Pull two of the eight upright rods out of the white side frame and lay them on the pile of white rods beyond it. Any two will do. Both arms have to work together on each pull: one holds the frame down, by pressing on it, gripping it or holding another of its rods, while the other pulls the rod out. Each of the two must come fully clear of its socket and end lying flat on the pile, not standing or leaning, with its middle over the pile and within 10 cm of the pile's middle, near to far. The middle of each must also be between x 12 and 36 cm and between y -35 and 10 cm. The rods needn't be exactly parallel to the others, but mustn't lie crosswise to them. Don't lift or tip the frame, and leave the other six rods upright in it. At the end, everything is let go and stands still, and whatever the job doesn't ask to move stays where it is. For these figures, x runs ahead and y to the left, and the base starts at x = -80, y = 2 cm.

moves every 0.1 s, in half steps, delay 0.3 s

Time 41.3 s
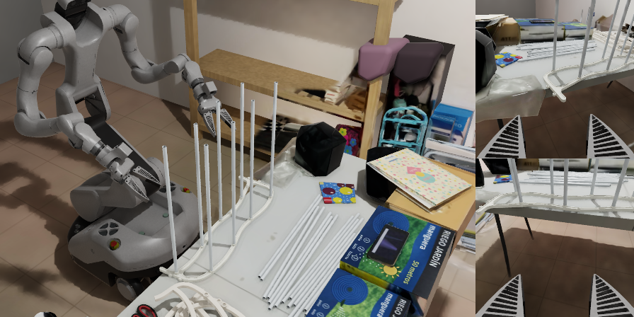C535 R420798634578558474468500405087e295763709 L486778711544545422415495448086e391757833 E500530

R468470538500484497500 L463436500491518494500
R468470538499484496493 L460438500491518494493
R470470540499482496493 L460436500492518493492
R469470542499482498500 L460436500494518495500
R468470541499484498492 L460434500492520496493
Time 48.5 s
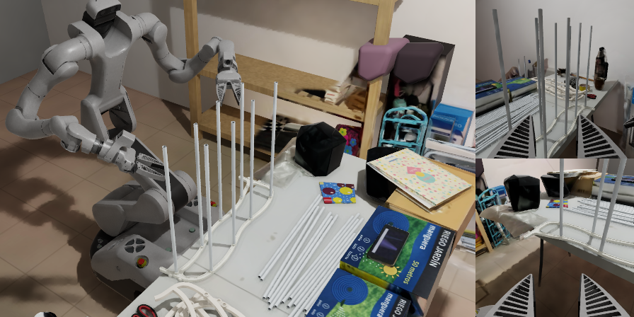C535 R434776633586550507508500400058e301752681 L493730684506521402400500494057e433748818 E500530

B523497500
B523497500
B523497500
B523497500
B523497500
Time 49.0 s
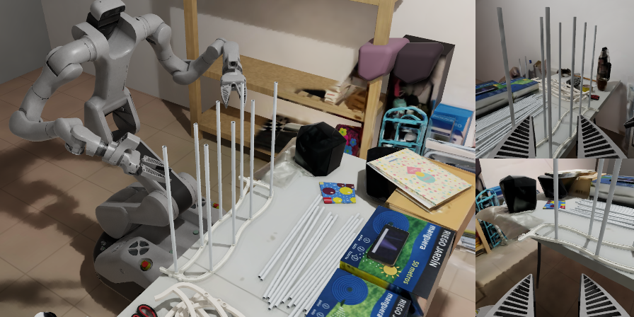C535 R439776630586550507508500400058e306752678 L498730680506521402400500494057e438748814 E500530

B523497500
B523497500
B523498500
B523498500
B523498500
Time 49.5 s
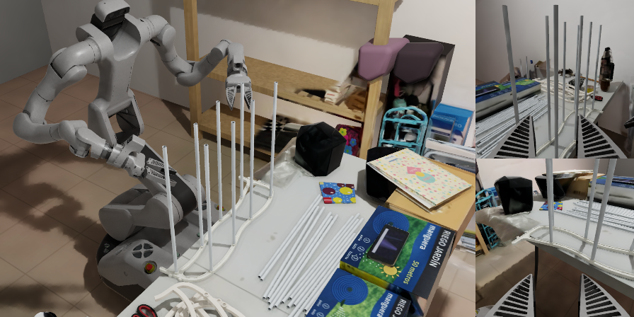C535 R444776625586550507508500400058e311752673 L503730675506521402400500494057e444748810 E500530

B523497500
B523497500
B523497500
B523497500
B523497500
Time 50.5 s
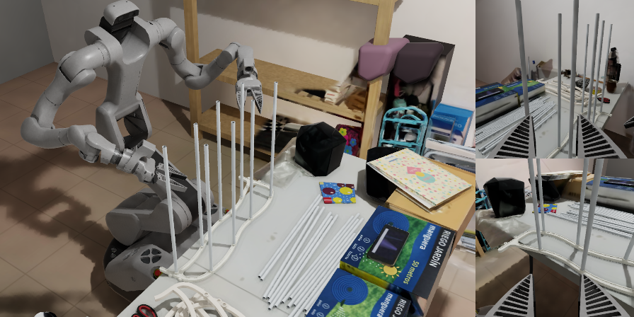C535 R454776618586550507508500400058e321752666 L513730668506521402400500494057e453748802 E500530

B522497500
B523497500
B523497500
B523497500
B523497500
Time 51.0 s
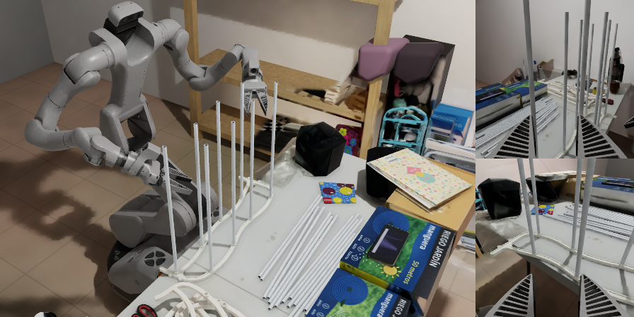C535 R459776614586550507508500400058e326752662 L518730664506521402400500494057e458748798 E500530

B523498500
B523498500
B523498500
B523497500
B523497500
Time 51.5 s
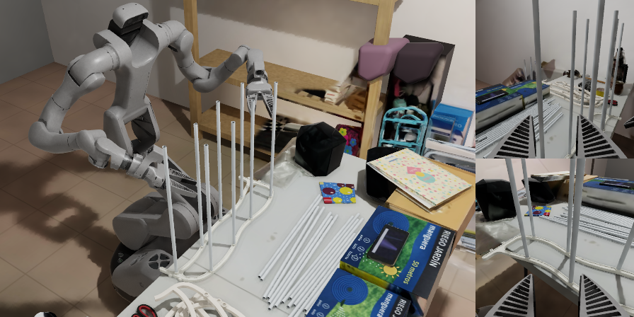C535 R464776609586550507508500400058e331752657 L523730660506521402400500494057e464748794 E500530

B523497500
B523497500
B523497500
B518497500
B513498500
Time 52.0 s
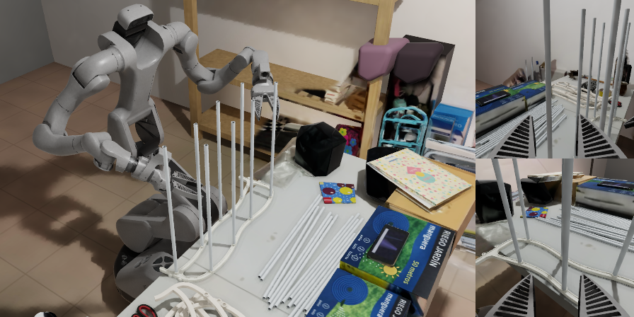C535 R469776605586550507508500400058e336752654 L528730656506521402400500494057e469748790 E500530

B508498500
B505498500
hold
hold
hold
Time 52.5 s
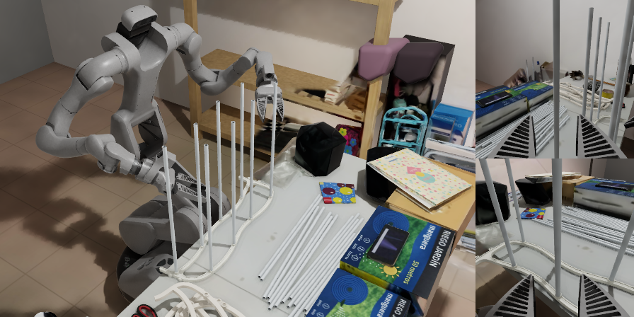C535 R472776603586550507508500400058e339753651 L531730653506521402400500494057e473748787 E500530

R517512500500500500490 L502500479506498501490
R534522502500500500490 L502500459511498502490
R542528499499502498486 L501494447514500499486
R539524496499502498491 L503490450513500498491
R534520495 L505488459510500497500
R530516493 L504490468506500498500
R521512495 L505492479504500499500
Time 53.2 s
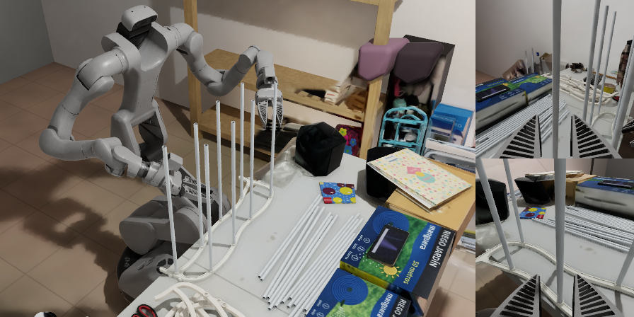C535 R479781605586550508508500400038e343754650 L531732644506530405400499493037e482746782 E500530

R516510495498500501494 L504496482504498499495e530482493
R515510497500500500494 L504498482504498499495e528480494
R514512495 L507500485
R512510496 L505498489504500499500
R510508497 L502498489
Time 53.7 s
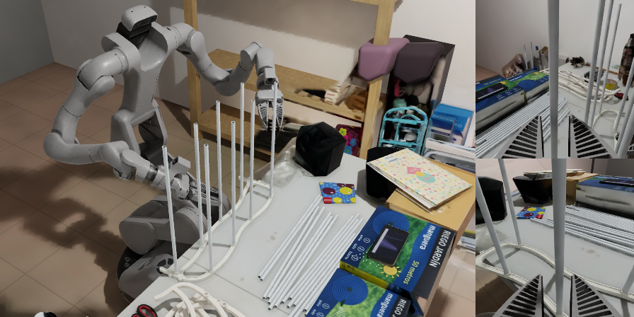C535 R484783605586550508509500400034e346756648 L531731638506534406400500494034e491743776 E500530

R510508497 L505498489503498500500
R510508497 L503500490e519482499
R508506497 L500498490503500500500e518480504
R505504496497502500467 L506502495504500499467
R505504496497502500467 L505500496502500499467
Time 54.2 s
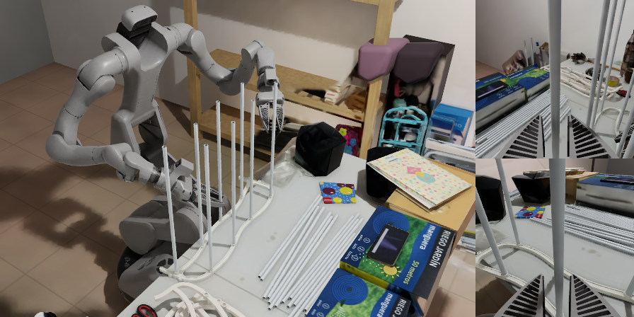C535 R487785605586550508509501400032e348757648 L531731635506537407400500493032e496741774 E500530

R503504500500500500488 L504500499500498500489
R503504500500500500490 L503500500500498500490
R501504502500500500490 L500500500500500500490e502494509
R501504502501500502490 Le502492509
hold
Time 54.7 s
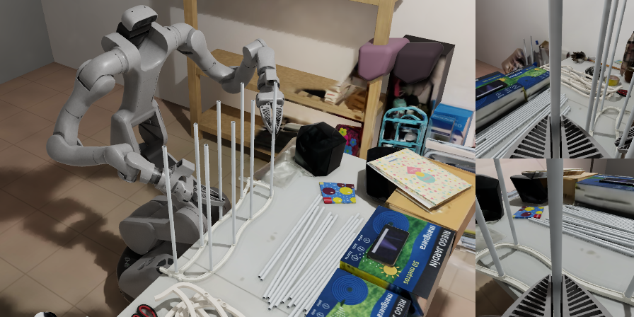C535 R488785604587549507508499400011e348757648 L532731634506538408400500493011e498739774 E500530

hold
hold
R498508501 L502498499
R497512500 L502496499
R497514500 L500492500
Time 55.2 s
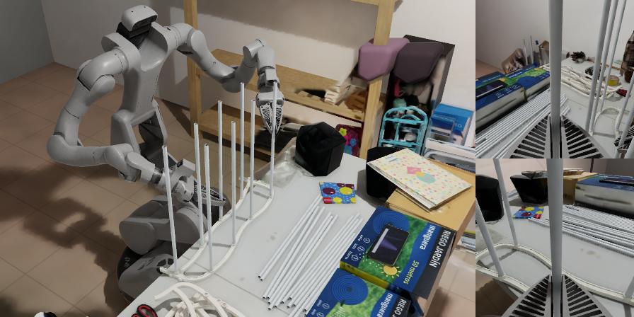C535 R488785604587549507508500400011e349757648 L532731634506538408400500493011e498738775 E500530

R494516499 L500488500e509482513
R493518498 L499480498e514476512
R492518499 L503474500
R492518499 L500466500
R492518499 L500468500
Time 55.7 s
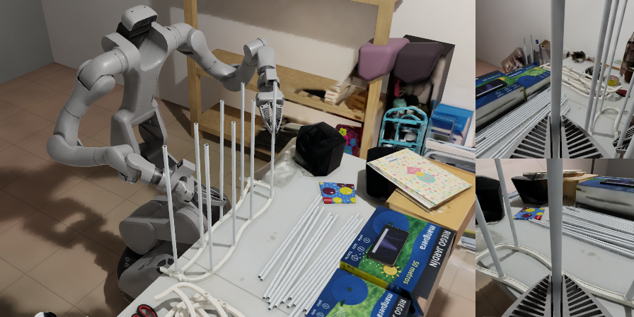C535 R489785604587548507509499400011e348757648 L532730634506539408400499493011e500736776 E500530

R492518499 L499472498e516472508
R492518499 L499476498e516468518
R492518499 L510484503
R492518499 L503486500
R492518499 L500488500
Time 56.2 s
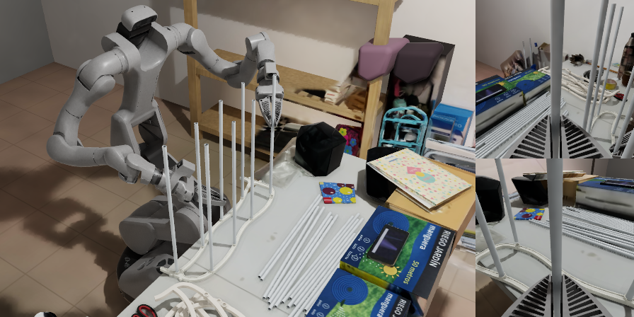C535 R488785604587548507509499400011e348757648 L531724634506538408400500494011e503732776 E500530

R493518498 L500488500e510470520
R493518498 L502486499e512462526
R492518499 L508490501
R492518499 L503492500
R492518499 L500496500e502490506
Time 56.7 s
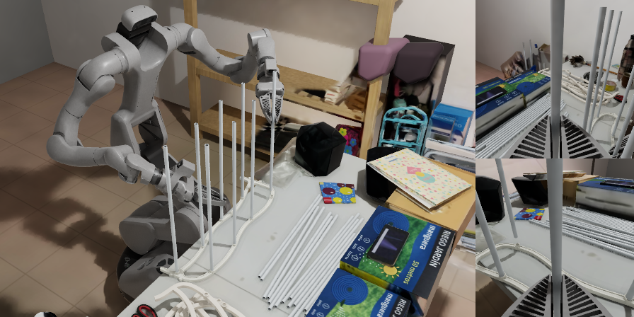C535 R488785604587548507509499400011e348757648 L531721634506538408400500494011e505728778 E500530

R492518499 Le500490507
R493518498
R492518499
R492518499
R492518499
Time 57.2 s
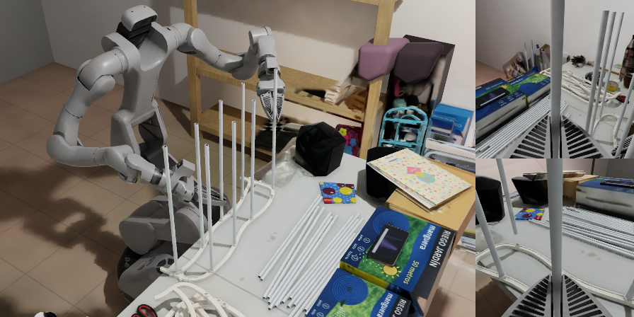C535 R488785604587548507509499400011e348757648 L532719634506538408400501493011e506724780 E500530

R492518499
R492518499
R493518498
R493518498 L522498486498492501490
R492518499 L545494470496484505490
R492518499 L553490461495480506490
R492518499 L556488459493478508490e517502465
R492518499 L555490457492480509490e517492473
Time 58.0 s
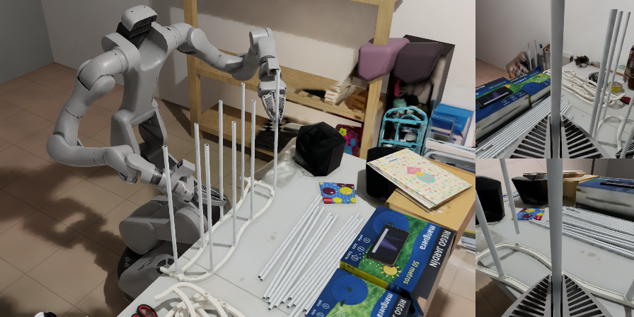C535 R488785604587548507509499400011e348757648 L537720631511538408401499487011e507725777 E500530

R493518498 L545490477495486504490
R493518498 L537496473493486508490
R492518499 L549502462489480513490e507508472
R492518499 L543502464489482513490e507498480
R493518498 L551506468489478515490
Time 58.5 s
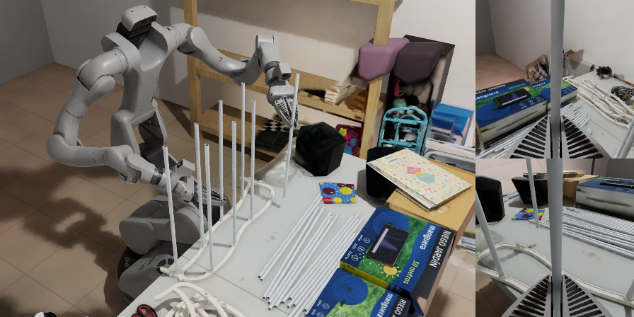C535 R488785604587548507509499400011e348757648 L548719623523535409404492473011e509727769 E500530

R493518498 L553516461487474522490
R492518499 L525512469489486515490
R492518499 L515518474487488517490e487524479
R493518498 L527530473485482523490e477536472
R493518498 L526542471482480530490
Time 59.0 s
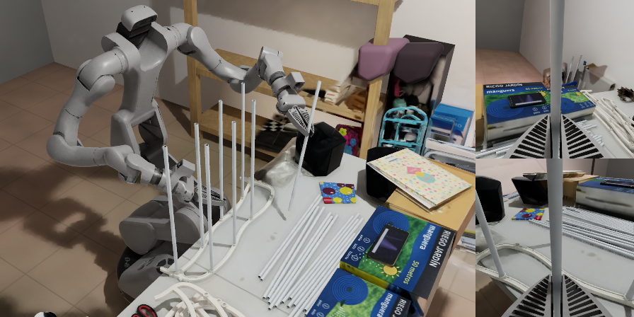C535 R488785604587548507509499400011e348757648 L560722614536531412413476457011e508733760 E500530

R492518499 L520544470480482530490
R492518499 L520546470480482530490
R493518498 L520548473481480531490
R493518498 L520546473482480530490
R492518499 L519546471482482530490
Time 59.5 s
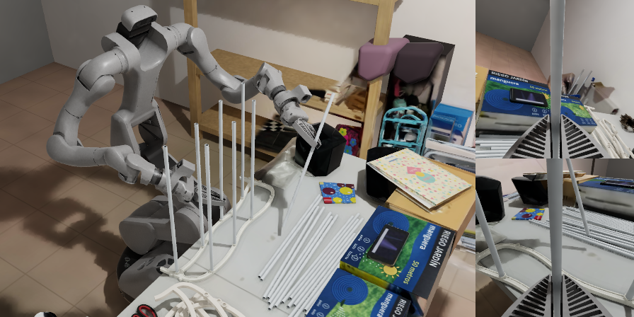C535 R488785604587548507509499400011e348757648 L567732607544526414431449449011e501743751 E500530

R492518499 L520546473482482530490
R493518498 L518548474484480532490
R493518498 L514552475485482533490
R492518499 L510552473486482535490
R492518499 L509552476489484535490
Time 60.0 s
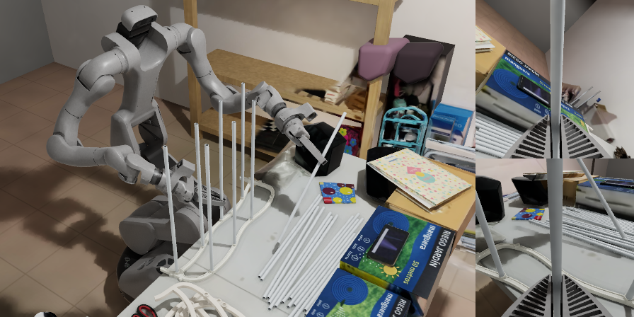C535 R488785604587548507509499400011e348757648 L573743601551526418457425449011e491750741 E500530

R493518498 L507550475490484534490
R493518498 L506550478493484535490
R492518499 L501550477493486538490
R492518499 L500548480496488538490
R493518498 L497550480498490538490
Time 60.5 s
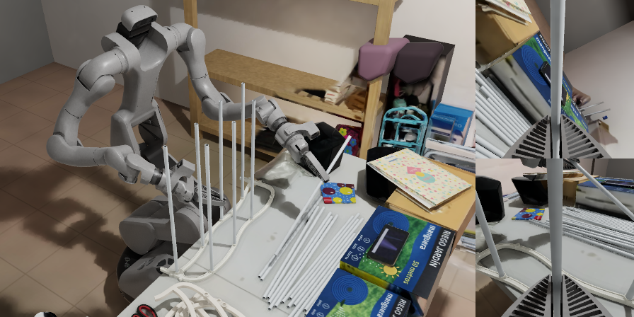C535 R488785604587548507509499400011e348757648 L575757596554535423487414451011e485752730 E500530

R493518498 L496548481500492537490
R492518499 L493548480500492537490
R492518499 L493548480503492538490
R493518498 L491548482503492538490e537464473
R493518498 L493544480503492538490e545460480
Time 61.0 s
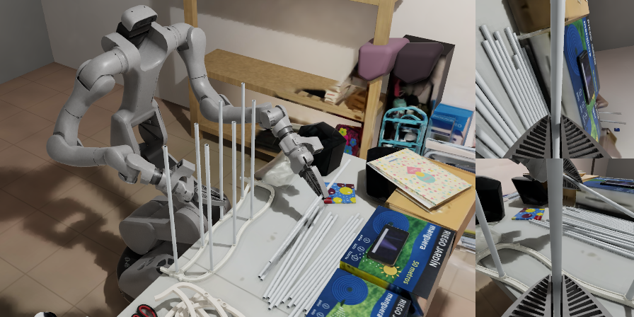C535 R488785604587548507509499400011e348757648 L575772592546552428522415452011e485749720 E500530

R492518499 L504552492504490536490
R492518499 L504552492501494529490
R493518498 L499548488500498517490
R493516498 L500540490501498512490
R492518499 L501532494500498510490
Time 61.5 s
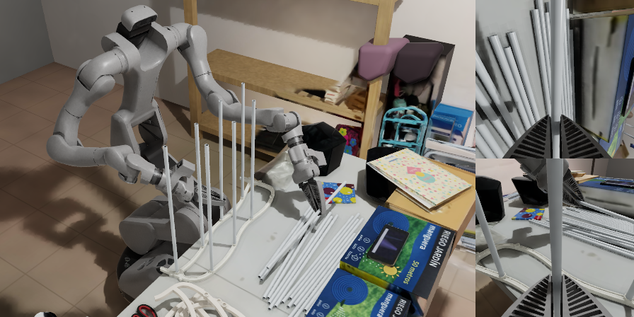C535 R488785604587548507509499400011e348757648 L572788589531568433553430453011e492740713 E500530

R492518499 L505516496499498506490e524482505
R493516498 L505514496e522488509
R493516498 L515518507
R492518499 L508518504
R492518499 L503512498
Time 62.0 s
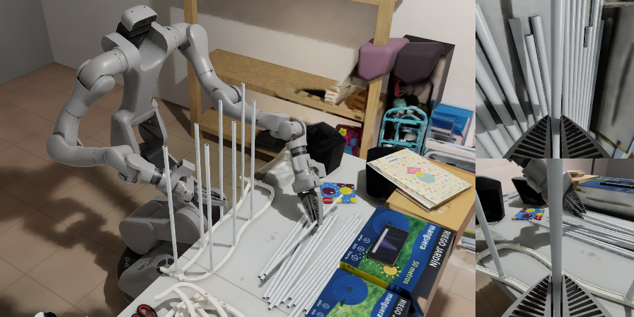C535 R488785604587548507509499400011e348757648 L571797587524571434560436453011e497736711 E500530

R493516498 L502508496
R493516498 L502504496
R492518499 L502504496
R492518499 L500506497e514492505
R493518498 L502506499498500501490e515490507
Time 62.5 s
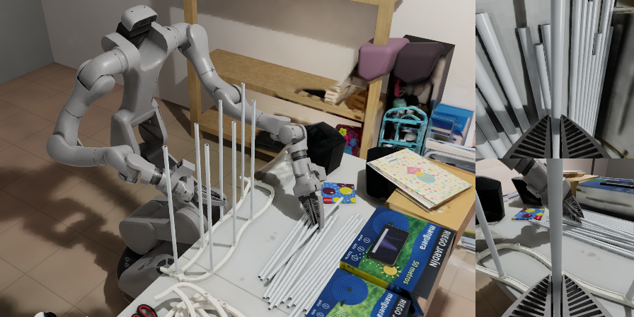C535 R488785604587548507509499400011e348757648 L572802588525571434561436453011e499735712 E500530

R493516498 L516504508
R492516499 L510502503502498499514
R492518499 L504502502502498499512
R493518498 L504502502500500500511
R493516498 L500506503
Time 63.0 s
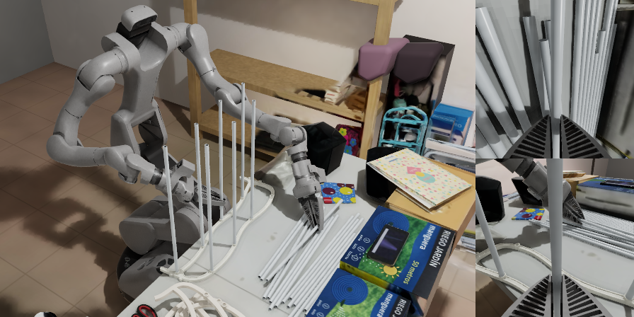C535 R488785604587548507509499400011e348757648 L572803587524571434561436454011e500733713 E500530

R492516499 L498506504
R493518498 L498506504
R493518498 L498506504
R493516498 L498506504
R493516498 L498506504
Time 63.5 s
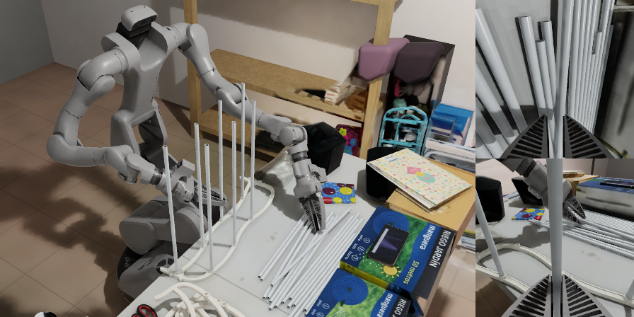C535 R488785604587548507509499400011e348757648 L572802587525570433561435454020e500733713 E500530

R493518498 L498506504
R493518498 L498506504
R493516498 L500506503
R493516498 L500506503
R493518498 L500506503
R493518498 L498494511502504493505
R493516498 L497482520502510486505
R493516498 L497466530501518477507
R493518498 L497454540502522472506
R493518498 L494452546503522470508
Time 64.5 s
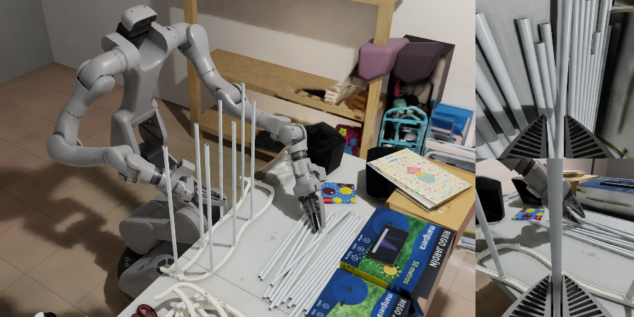C535 R488785604587548507509499400011e348757648 L572801588525570433558434452023e500735715 E500530

R493516498 L490452547504522468506
R493516498 L482454550504524468507
R493518498 L475456553504524468505
R493518498 L467454556502524469505
R493516498 L461456558503524470500e499512590
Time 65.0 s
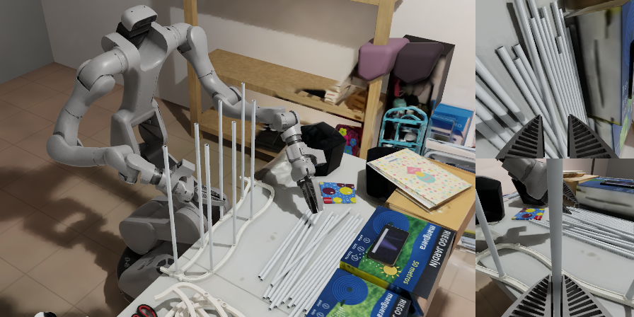C535 R488785604587548507509499400011e348757648 L569787599529564429526423442035e496744731 E500530

R493516498 L461458561505522469505e503502595
R493518498 L463456564504522468500
R493518498 L458454561502524469505
R493516498 L458456561504524468500
R493516498 L455456558504524468505
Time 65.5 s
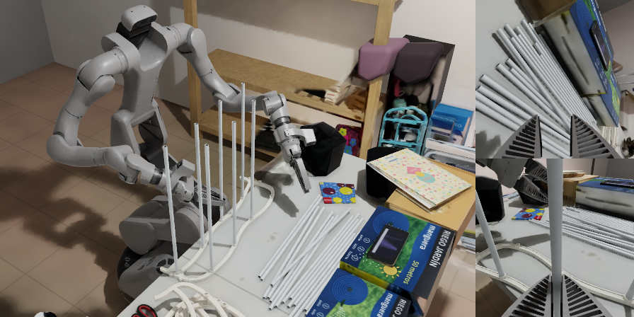C535 R488785604587548507509499400011e348757648 L560774613531557423492421439041e495747751 E500530

R493518498 L454456559502524469500e503466592
R493518498 L454456559503526470505e504458594
R493516498 L458458561505524469500
R493516498 L453458557504524468505
R493518498 L450462557504526468500
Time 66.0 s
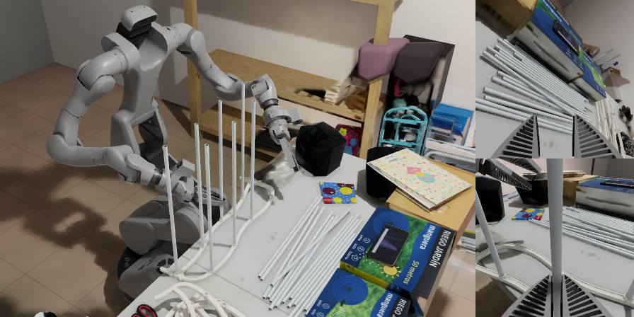C535 R488785604587548507509499400011e348757648 L549761628529549418459429443048e493743772 E500530

R493518498 L450464557505526469505
R493516498 L449466555506524471500
R493516498 L445470547506524471500
R493518498 L444472541505524469500
R493518498 L440472534505524469500
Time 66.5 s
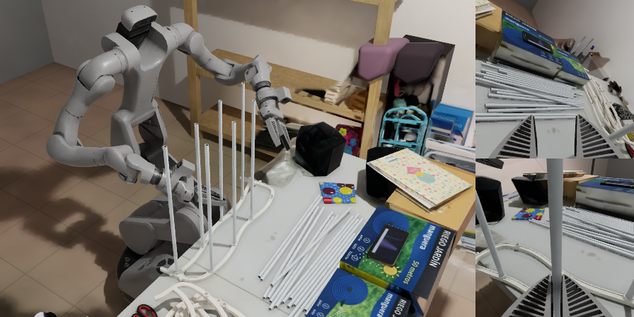C535 R488785604587548507509499400011e348757648 L540749641525543413433443453054e490735789 E500530

R493516498 L437474529504524472500
R493516498 L436476525504524472505
R493518498 L434478519505522474505
R493518498 L432478512504522475500
R493516498 L434478509503522473500e484472529
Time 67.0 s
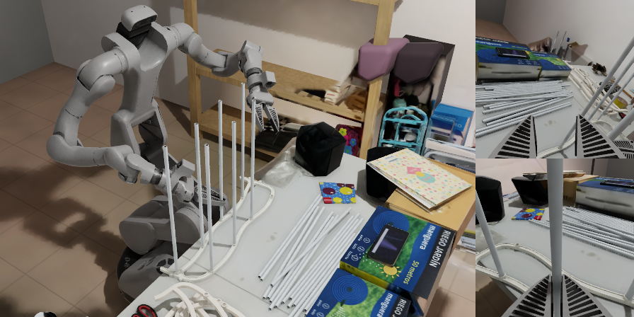C535 R488785604587548507509499400011e348757648 L526738651517539410410469469056e483729800 E500530

R493516498 L434480501503522473500e490466527
R493518498 L433482497503522473500
R493518498 L446484470502518479500
R493516498 L459488448503514483500
R493516498 L482484461501508487500
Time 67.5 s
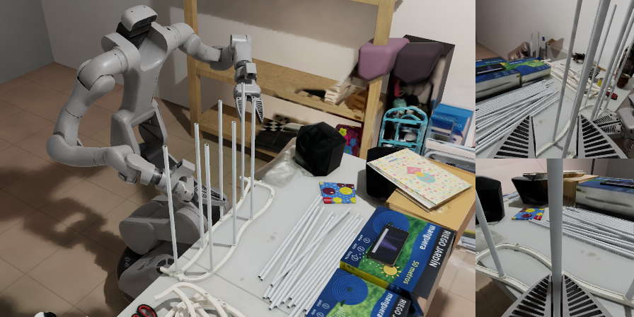C535 R488785604587548507509499400011e348757648 L510732652509538408401492487058e482724804 E500530

R493516498 L496486464498502491494
R493518498 L496496458499500496494
R493518498 L502492462
R493516498 L507490472
R493516498 L505490476
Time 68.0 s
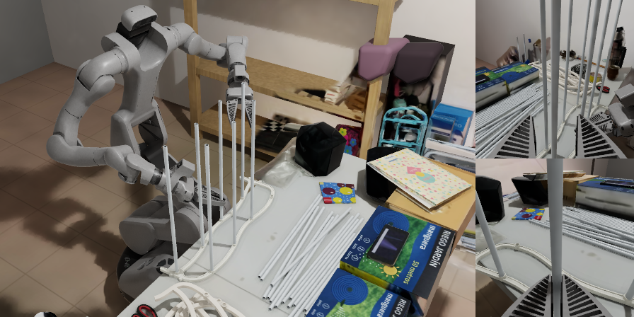C535 R488785604587548507509499400011e348757648 L503732643506539408400499493054e489720801 E500530

R493516498 L505494479
R493516498 L506492481
R493516498 L505494484
R493516498 L503494488
R493516498 L505494489
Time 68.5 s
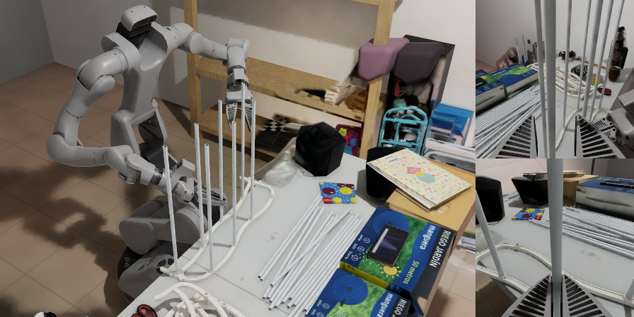C535 R488785604587548507509499400011e348757648 L503731636507538408400500493053e497717795 E500530

R493518498 L503496490
R493516498 L502496489
R493516498 L503498490
R493518498 L504494495
R493516498 L503496498
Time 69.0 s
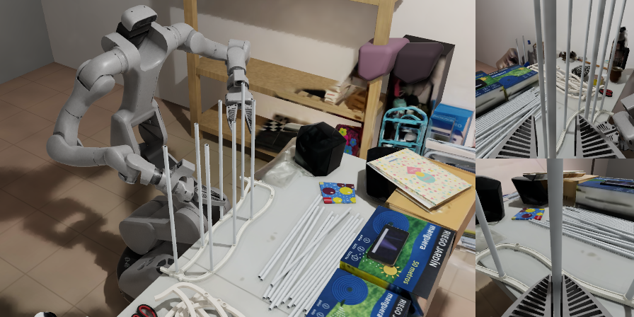C535 R488785604587548507509499400011e348757648 L504731633507538408400500493053e499717793 E500530

R493516498
R493518498
R493516498
R493516498
R493516498
R493516498
R493516498
R493516498
R493518498 L503500500500502500473
R493516498 L507500500500502500473
R493516498 L507502500501500502465
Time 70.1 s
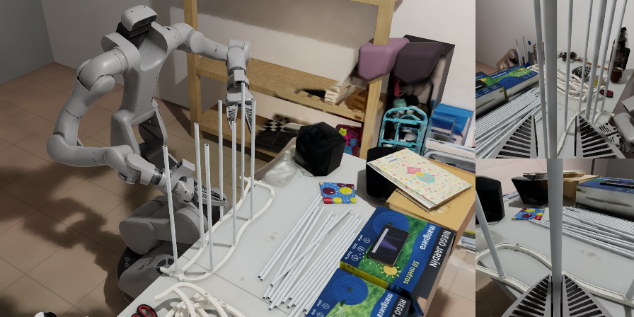C535 R488785604587548507509499400011e348757648 L504731632507538408400501493053e500717792 E500530

R493516498 L503502500501500502477
R493516498 L500502500500500500490
R493516498 L498502501500500500490
R493516498 L498502501500500500490
R493516498 L498500501
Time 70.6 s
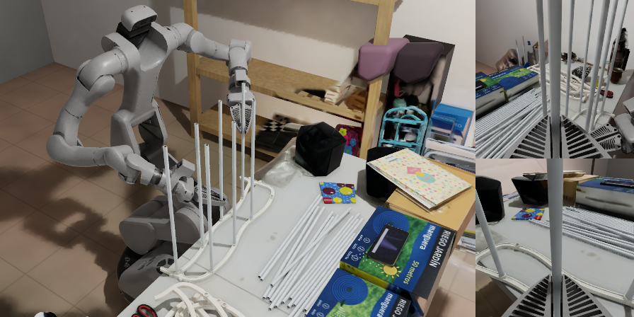C535 R488785604587548507509499400011e348757648 L505731632506538408400500493011e500717792 E500530

R493516498 L498498501
R493516498 L498494501
R493516498 L500490500
R493516498 L499482498
R493516498 L500476497
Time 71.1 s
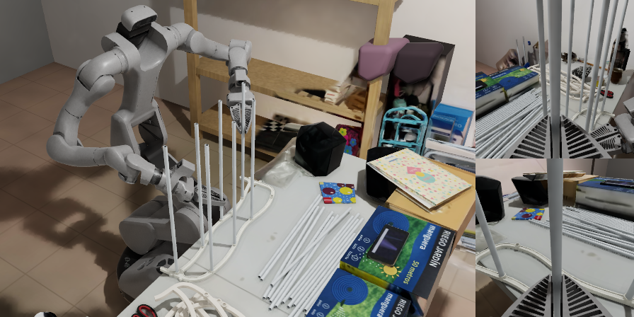C535 R488785604587548507509499400011e348757648 L505730632507538408400500493011e501717792 E500530

R493516498 L502464496
R493516498 L504462499
R493516498 L506460501
R493516498 L507460500
R493516498 L507474500
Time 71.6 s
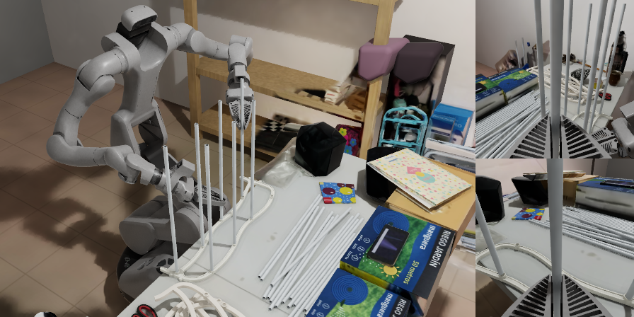C535 R488785604587548507509499400011e348757648 L504725632506538408400499494011e503714791 E500530

R493516498 L507492500
R493516498 L504502499
R493516498
R493516498
R493516498
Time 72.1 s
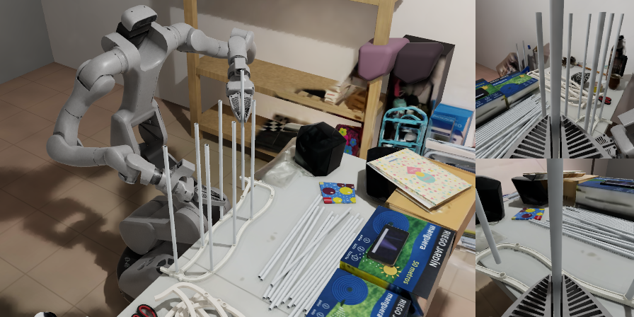C535 R488785604587548507509499400011e348757648 L504719632506538408400500493011e505711789 E500530

R493516498
R493516498
R494510499 L523498488500496500490
R496502498 L547496476498492501490
R496504498501502504526 L564488468496488501490
R496504498501500502526 L564484463497488502490
R499504498500500500520 L566482462497488502490
L544480475496494501490
